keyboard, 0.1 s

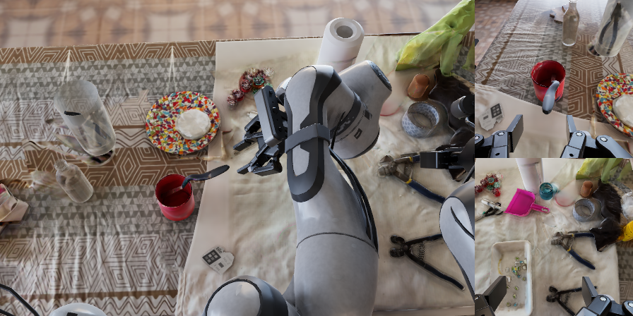R 378 745 380, -2 89 45, 100 -1 6, 88. L 8 917 466, -70 70 -11, -15 0 99, 54. Camera 1112, 0 89 45, 100 0 0

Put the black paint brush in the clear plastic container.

L> a6 f5 s2 x1
